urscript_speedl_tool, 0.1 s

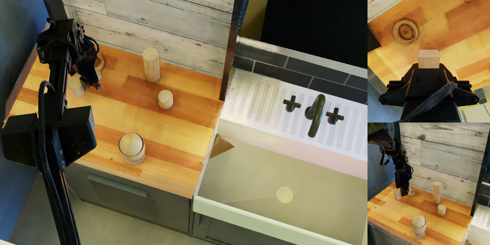R -189 856 441, 0 100 0, 71 0 -70, 29. Camera 1011, 0 93 38, 100 0 0

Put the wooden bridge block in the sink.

speedl(in_tool([0.009, 0.011, -0.001, 0.02, 0.02, 0.01]), a=5)
rq_move(255)
